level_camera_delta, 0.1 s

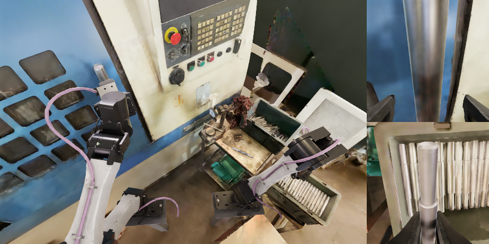R 532 938 305, 18 98 10, 68 -5 -73, 13. L -251 471 416, -39 28 88, 91 -3 42, 66. Camera 1046, -2 83 56, 100 3 0

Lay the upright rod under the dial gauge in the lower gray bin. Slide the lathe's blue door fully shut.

R526504466485493523487 L512496472497501501501
